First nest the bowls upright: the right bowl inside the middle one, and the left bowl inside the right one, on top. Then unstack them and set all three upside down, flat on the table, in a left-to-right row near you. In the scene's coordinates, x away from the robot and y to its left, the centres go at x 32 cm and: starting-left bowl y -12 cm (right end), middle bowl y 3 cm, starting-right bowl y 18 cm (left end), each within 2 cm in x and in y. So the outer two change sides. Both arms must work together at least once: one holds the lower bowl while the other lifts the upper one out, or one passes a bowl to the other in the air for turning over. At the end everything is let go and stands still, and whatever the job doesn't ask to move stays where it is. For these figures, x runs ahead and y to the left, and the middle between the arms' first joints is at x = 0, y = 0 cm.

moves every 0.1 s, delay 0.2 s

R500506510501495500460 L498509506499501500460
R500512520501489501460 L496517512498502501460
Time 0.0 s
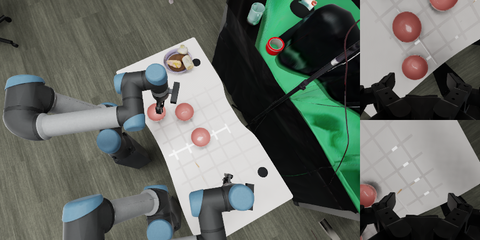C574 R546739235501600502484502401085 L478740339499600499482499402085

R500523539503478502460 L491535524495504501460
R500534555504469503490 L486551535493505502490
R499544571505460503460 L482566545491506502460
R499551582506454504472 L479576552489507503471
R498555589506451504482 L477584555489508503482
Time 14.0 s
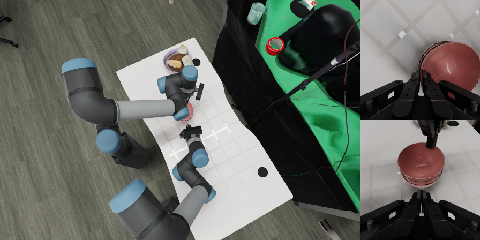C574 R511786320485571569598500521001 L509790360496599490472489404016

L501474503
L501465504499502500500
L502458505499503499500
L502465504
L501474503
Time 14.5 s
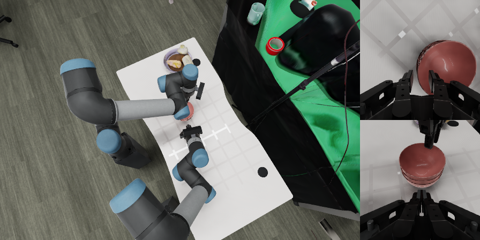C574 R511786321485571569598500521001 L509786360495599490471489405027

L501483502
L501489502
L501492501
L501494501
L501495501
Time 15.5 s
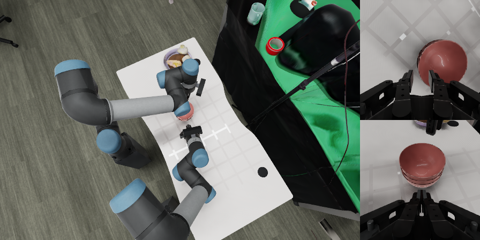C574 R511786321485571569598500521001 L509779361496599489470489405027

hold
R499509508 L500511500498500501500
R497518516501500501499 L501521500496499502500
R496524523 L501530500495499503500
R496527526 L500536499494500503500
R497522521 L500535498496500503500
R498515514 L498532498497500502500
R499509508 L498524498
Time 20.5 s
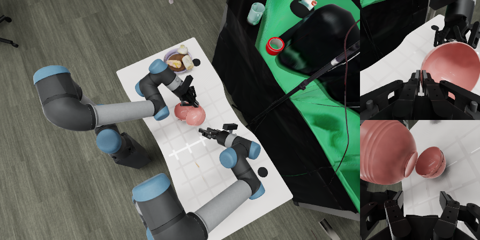C574 R533768311427552544565574519060 L523754339570559459457488410004

R548445479480493558500 L512489463487501459496
R533447484482493556500 L512489462486501458496
R513458492486495543500 L510490465487501462496
R495471499491497529500 L508492468488501466496
R491483502495499517500 L504494474491501473496
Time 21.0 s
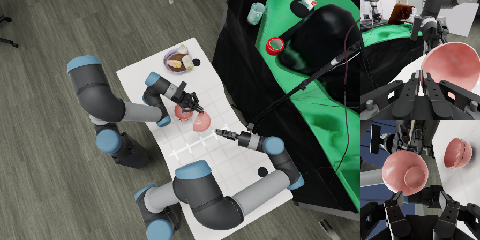C574 R546754306406512532514599504060 L528751331586525455455494411004

R490491502497499508500 L501496481494501481496
R494496502499500504500 L499498489496501489496
R497498501 L499499494498501495496
L500500497
hold
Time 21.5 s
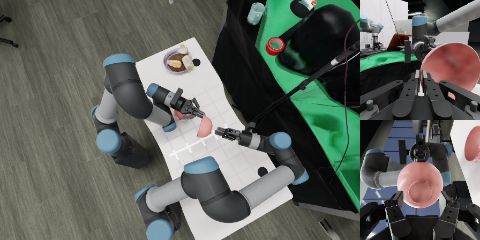C574 R544749306405500530500600500060 L529749325588502453453498412004

hold
hold
hold
hold
R492500500500499501500
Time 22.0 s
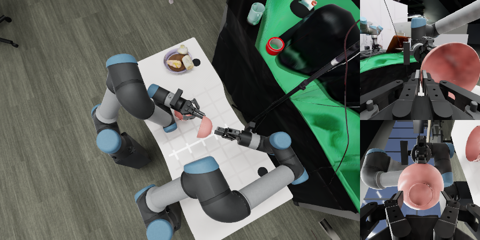C574 R543749306405500530500600500060 L529750324588501452452498412004

R484499501500498502500
R480498502
R479497503
R484497503
R489497502
R494497501
R496497500
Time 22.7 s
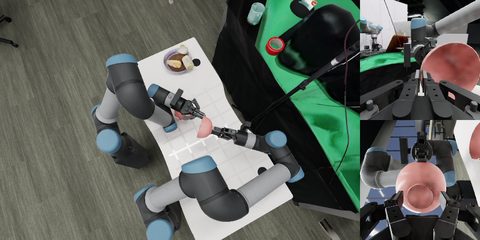C574 R538750307404497529497600500060 L529750324588502452452498412004

R498497500
R499497500
R499497500501500499460
R500497500501500499460
R500498500501500499460
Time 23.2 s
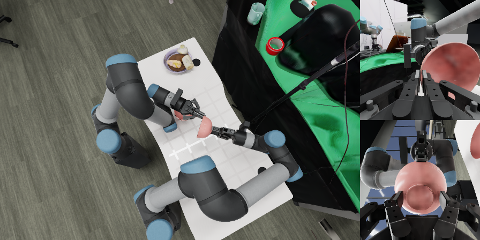C574 R538749307404498529498600500060 L529749324588501452452498412004

hold
R500500500500500500460
R500500501500500500460
R500500501500500500460
hold
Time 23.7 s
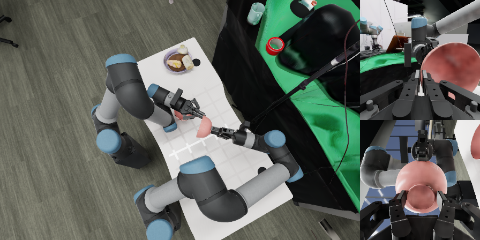C574 R538749307404498529498600501050 L529749325588501453453498412004

L500501500500500500523
L500501500500500500523
L500501500500500500523
L500501500500500500523
R511501496 L490501505500500500511
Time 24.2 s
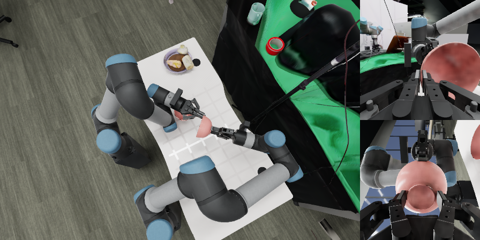C574 R537749307404498529498600501050 L529749325588501453453498412016

R521501492499500499490 L480501511
R519509479495500488490 L462510523503500506473
R514517468491500476490 L447519534506500511473
R502525458488500464490 L436534544511500520473
R492530451485500456490 L431544550514500526490
